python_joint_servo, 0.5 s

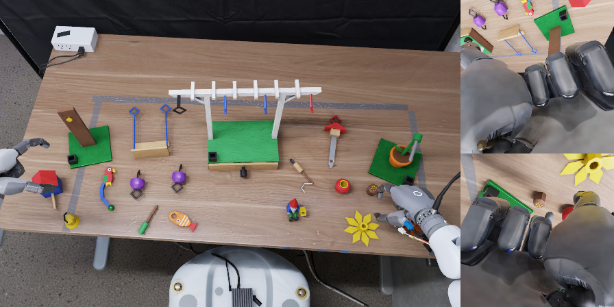R joints -96 -36 30 -120 -37 11 34, 395 -362 83, 7 22 -97, -97 25 -1, 42, tips -49 -140 237, -46 -189 237, -20 -146 137, 1 -146 132, 19 -154 122. L joints 118 51 -64 -114 -6 -12 -38, 370 471 280, 16 -51 -85, 93 37 -5, 96, tips -48 118 233, -51 231 232, -8 146 136, 12 148 131, 31 153 121. Camera 26 25 1133, 43 2 -90, 5 -100 0
right.servo_j([-1.681, -0.627, 0.517, -2.102, -0.648, 0.183, 0.590])
right.gripper.move(0.042)
right.move_thumb(-0.049, -0.140, 0.237)
right.move_index(-0.046, -0.189, 0.237)
right.move_middle(-0.020, -0.146, 0.137)
right.move_ring(0.001, -0.146, 0.132)
right.move_little(0.019, -0.154, 0.122)
left.servo_j([2.052, 0.882, -1.120, -1.981, -0.106, -0.207, -0.667])
left.gripper.move(0.096)
left.move_thumb(-0.048, 0.118, 0.233)
left.move_index(-0.051, 0.231, 0.232)
left.move_middle(-0.008, 0.146, 0.136)
left.move_ring(0.012, 0.148, 0.131)
left.move_little(0.031, 0.153, 0.121)

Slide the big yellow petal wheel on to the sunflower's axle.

right.servo_j([-1.766, -0.613, 0.530, -2.162, -0.693, 0.210, 0.578])
right.gripper.move(0.044)
